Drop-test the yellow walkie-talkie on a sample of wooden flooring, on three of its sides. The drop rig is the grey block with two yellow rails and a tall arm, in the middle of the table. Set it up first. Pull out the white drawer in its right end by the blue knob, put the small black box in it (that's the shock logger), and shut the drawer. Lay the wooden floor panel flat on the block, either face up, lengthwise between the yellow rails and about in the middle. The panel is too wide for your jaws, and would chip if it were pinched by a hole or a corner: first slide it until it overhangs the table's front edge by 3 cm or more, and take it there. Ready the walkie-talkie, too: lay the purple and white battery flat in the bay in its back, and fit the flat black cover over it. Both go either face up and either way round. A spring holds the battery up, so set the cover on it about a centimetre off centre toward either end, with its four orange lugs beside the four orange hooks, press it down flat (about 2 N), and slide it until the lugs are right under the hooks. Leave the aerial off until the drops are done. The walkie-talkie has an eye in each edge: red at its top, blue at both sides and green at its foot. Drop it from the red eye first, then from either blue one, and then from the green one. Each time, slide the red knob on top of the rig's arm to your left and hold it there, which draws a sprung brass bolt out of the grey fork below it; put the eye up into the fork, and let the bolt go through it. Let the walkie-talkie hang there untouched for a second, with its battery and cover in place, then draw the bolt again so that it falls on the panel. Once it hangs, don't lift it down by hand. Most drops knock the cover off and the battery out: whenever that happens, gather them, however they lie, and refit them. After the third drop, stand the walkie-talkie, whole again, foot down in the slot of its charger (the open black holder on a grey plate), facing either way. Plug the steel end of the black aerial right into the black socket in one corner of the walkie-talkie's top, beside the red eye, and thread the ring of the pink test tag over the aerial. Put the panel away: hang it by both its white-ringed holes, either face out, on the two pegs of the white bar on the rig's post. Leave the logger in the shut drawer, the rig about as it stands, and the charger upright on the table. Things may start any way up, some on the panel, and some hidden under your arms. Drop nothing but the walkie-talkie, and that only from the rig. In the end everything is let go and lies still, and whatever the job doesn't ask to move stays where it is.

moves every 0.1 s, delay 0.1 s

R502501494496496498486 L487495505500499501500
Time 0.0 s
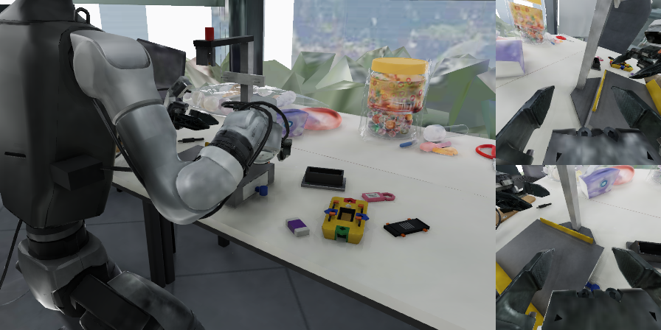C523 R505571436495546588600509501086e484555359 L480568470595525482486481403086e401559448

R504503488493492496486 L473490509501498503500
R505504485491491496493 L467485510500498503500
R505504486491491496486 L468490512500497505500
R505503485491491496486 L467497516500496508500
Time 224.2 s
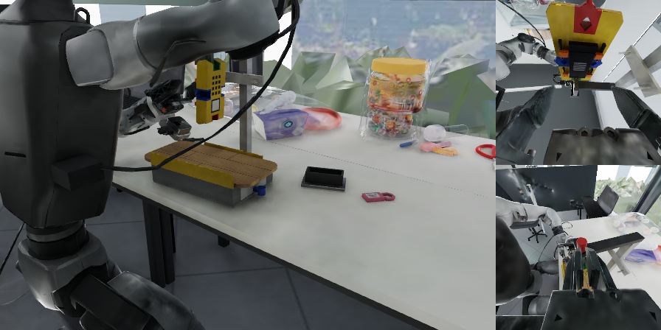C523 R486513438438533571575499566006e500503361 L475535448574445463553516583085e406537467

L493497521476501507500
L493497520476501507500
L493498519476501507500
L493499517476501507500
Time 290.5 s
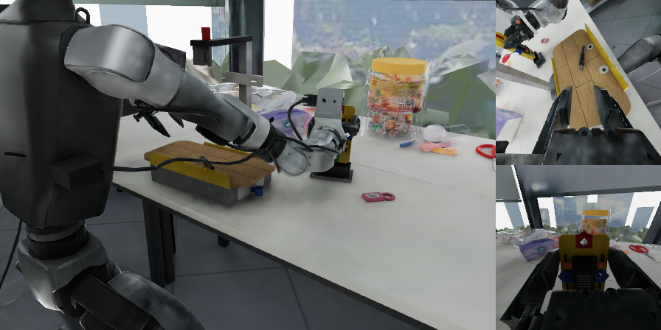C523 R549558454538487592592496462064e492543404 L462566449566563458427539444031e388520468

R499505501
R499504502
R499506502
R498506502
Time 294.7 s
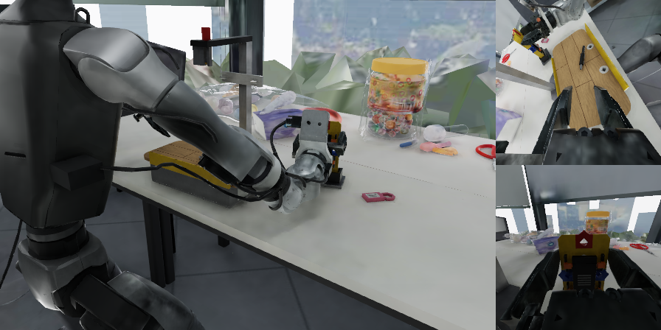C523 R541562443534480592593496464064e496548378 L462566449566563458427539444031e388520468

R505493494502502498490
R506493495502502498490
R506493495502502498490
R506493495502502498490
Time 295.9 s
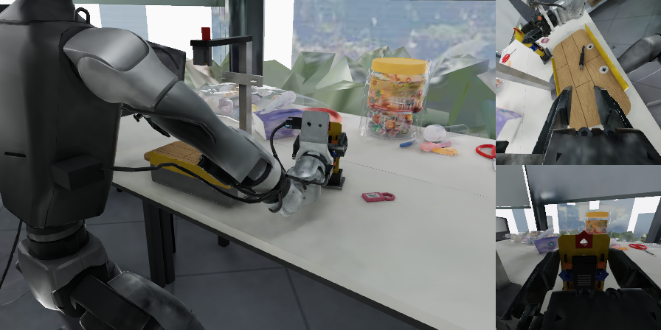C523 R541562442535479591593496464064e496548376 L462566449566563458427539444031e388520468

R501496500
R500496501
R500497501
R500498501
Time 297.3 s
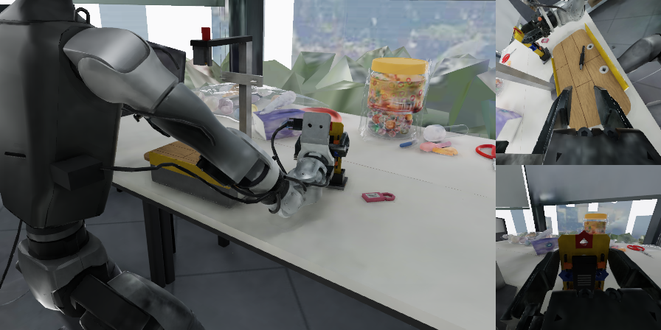C523 R542562442535477591593495463064e495549378 L462566449566563458427539444031e388520468

R499504501
R499504501
R498504501
R498504501
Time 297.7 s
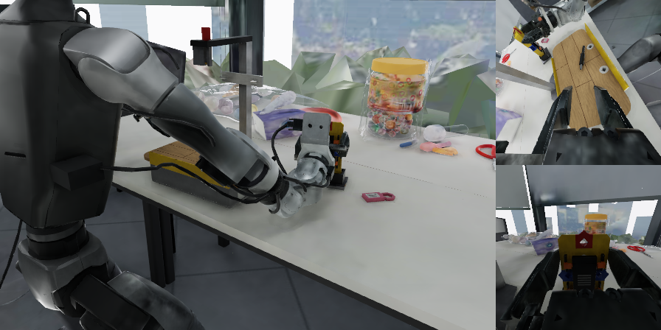C523 R542562442535476591593495463064e495550379 L462566449566563458427539444031e388520468

R498504501
R499504500
R499504500
R499504500
R499504500
R499503500
R498503501
R499502500
R500501499
R500501500499500500520
R499501499499500500520
R499500499499500500516
R499498500
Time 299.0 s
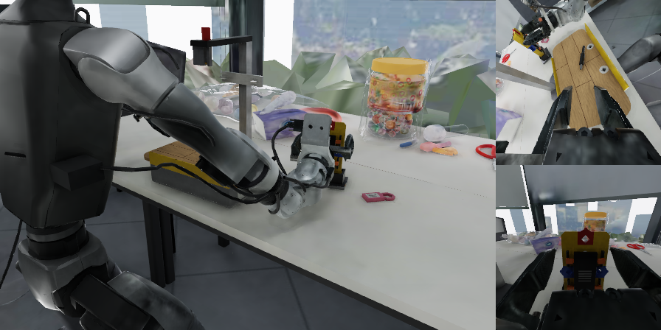C523 R542563441536478591593496463082e495549379 L462566449566563458427539444031e388520468

R500497500
R501498499
R501498500
R498496491
R495495485
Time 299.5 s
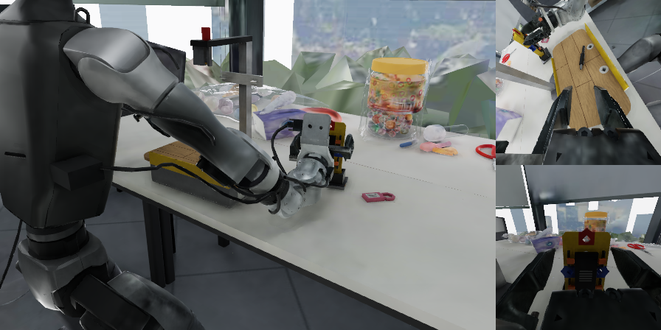C523 R542563441535479591593495463082e496549377 L462566449566563458427539444031e388520468

R491495484
R492496493
R494496494
R495497493
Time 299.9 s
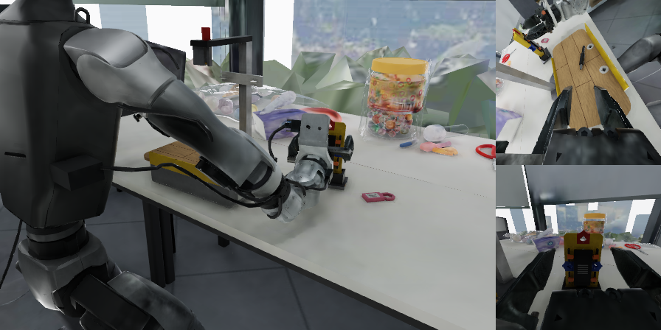C523 R540562436536478591593495463082e496547371 L462566449566563458427539444031e388520468

R496498491
R496498492
R497498492
R496497492
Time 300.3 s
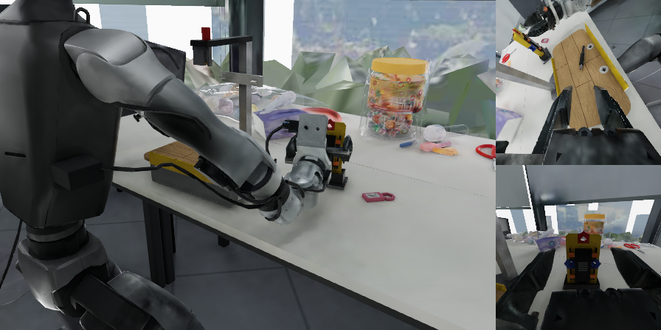C523 R539561433535478591593495463082e496546368 L462566449566563458427539444031e388520468

R497497492
R497498495
R499499498
hold
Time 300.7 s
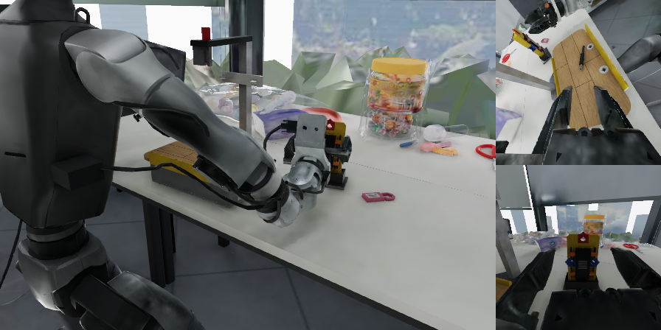C523 R538561431535478591593496463082e496545366 L462566449566563458427539444031e388520468

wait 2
R491497493497498499500
R481494488493495499500
R470497493487491500490
R464502503484488501490
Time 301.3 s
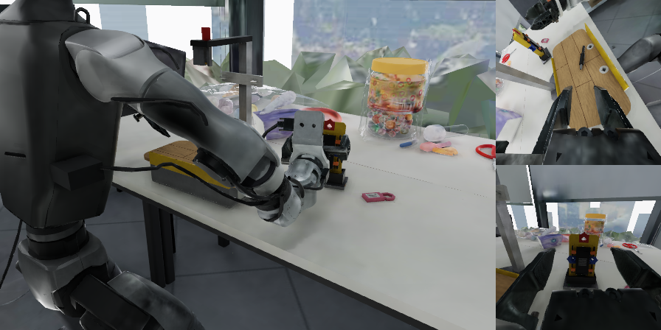C523 R535559428532483593594491466080e497540362 L462566449566563458427539444031e388520468

R462507507482487502487
R462510506481487502492
R463509505481487502489
R463509505481487501493
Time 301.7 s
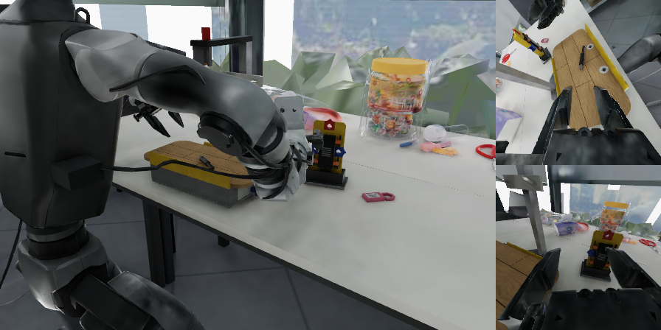C523 R524559429518504598597485483065e499528357 L462566449566563458427539444031e388520468

R463509504480487501489
R464509504480487501492
R464510503480487502489
R463511503480487502493
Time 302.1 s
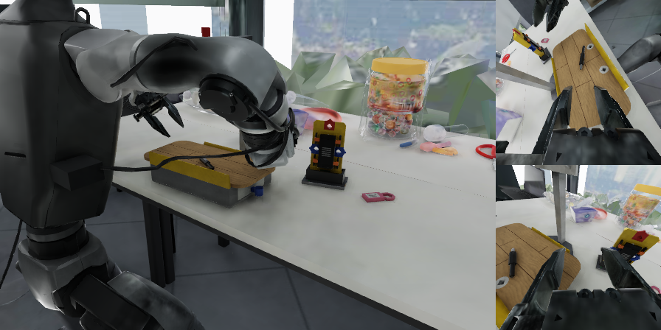C523 R512561431503526596599483501051e499518355 L462566449566563458427539444031e388520468

R463510502479487501493
R464509502479487501500
R464509501479488501500
R465509500479488501500
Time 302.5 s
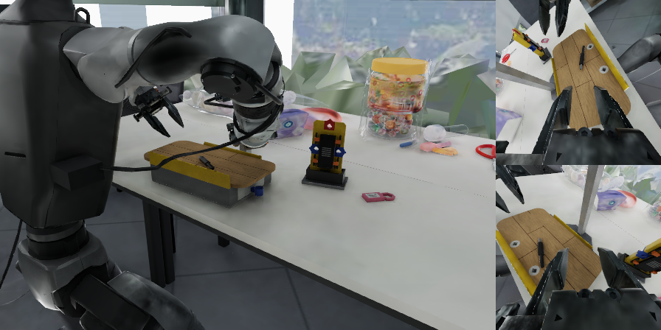C523 R500562433489548587597485521043e499513356 L462566449566563458427539444031e388520468

R477507498486492501500
R479507498487493501500
R479505499488493501500
R477504501488492501500
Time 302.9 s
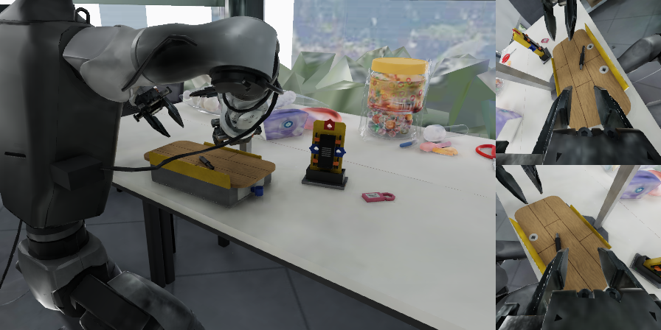C523 R492564433480563575594490533043e500513358 L462566449566563458427539444031e388520468

R486504498491495501500
R488503498492496501500
R489502499493497500500
R488502501494496501500
